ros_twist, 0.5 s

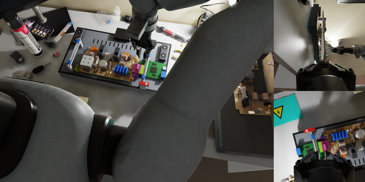R 402 -152 173, -4 2 -100, 29 96 1, 18. L 111 275 93, 65 -76 -5, 3 -4 100, 3. Camera -36 -206 865, 39 7 -92, 17 -99 0

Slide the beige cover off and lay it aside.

right_twist: {linear: {x: 0.026, y: 0.023, z: -0.027}, angular: {x: -0.02, y: -0.08, z: 0.40}}
right_gripper: {position: 0.018}
left_twist: {linear: {x: -0.061, y: 0.027, z: -0.066}, angular: {x: 0.03, y: 0.04, z: -0.03}}
left_gripper: {position: 0.000}
